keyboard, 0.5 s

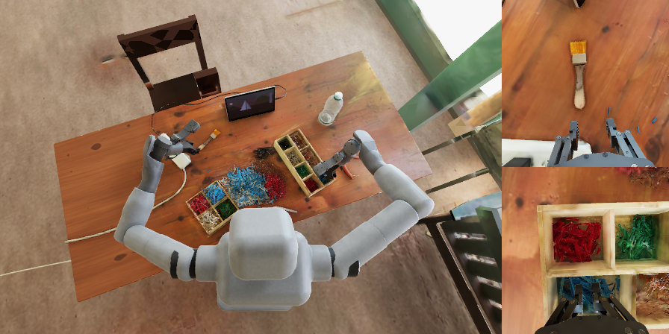R 339 1223 362, -31 93 -21, -52 2 85, 12. L -254 1159 483, 32 86 39, 77 0 -64, 37. Camera 1271, 0 95 31, 100 0 0

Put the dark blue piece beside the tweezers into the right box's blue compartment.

R> a36 r33 s25 q12 x1
